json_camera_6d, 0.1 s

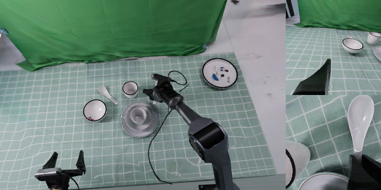R 65 10 986, -6 14 99, 96 28 2, 13. L -291 234 775, 0 -75 66, 99 -8 -9, 99. Camera 936, -2 -42 -91
{"right": {"position": [0.065, 0.010, 0.986], "rotation": [0.271, -0.950, 0.154, 0.961, 0.277, 0.017], "gripper": 0.013}, "left": {"position": [-0.291, 0.234, 0.775], "rotation": [-0.117, -0.655, -0.747, 0.993, -0.078, -0.087], "gripper": 0.099}}

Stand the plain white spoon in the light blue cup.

{"right": {"position": [0.043, -0.003, 0.916], "rotation": [0.573, -0.743, 0.346, 0.746, 0.648, 0.157], "gripper": 0.000}, "left": {"position": [-0.291, 0.234, 0.775], "rotation": [-0.117, -0.654, -0.747, 0.993, -0.078, -0.087], "gripper": 0.099}}
